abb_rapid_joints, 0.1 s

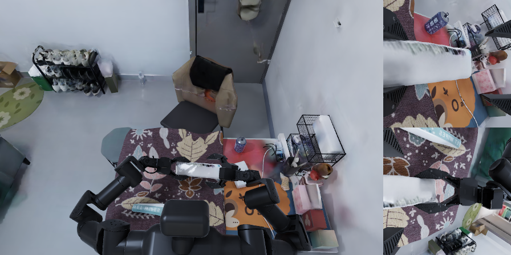R joints -6 -45 -1 -154 -5 53 70, 364 -80 271, 30 74 -60, 92 -7 38, 106. L joints -30 49 -37 -119 17 21 -53, 405 4 178, 13 -85 -51, -94 6 -33, 67. Camera -80 -40 1321, 55 3 -83, 3 -100 -1
T_ROB_R: MoveAbsJ [-5.9,-44.5,-0.6,-153.5,-5.3,52.6,70.4], vmax, fine, tool0;
T_ROB_R: g_MoveTo 106.4;
T_ROB_L: MoveAbsJ [-30.1,49.5,-37.2,-119.2,17.2,20.8,-52.9], vmax, fine, tool0;
T_ROB_L: g_MoveTo 66.8;

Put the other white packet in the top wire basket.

T_ROB_R: MoveAbsJ [-6.4,-44.6,-0.1,-153.2,-5.4,52.7,70.4], vmax, fine, tool0;
T_ROB_R: g_MoveTo 106.1;
T_ROB_L: MoveAbsJ [-30.6,49.3,-37.3,-118.8,16.8,19.9,-53.2], vmax, fine, tool0;
T_ROB_L: g_MoveTo 43.8;
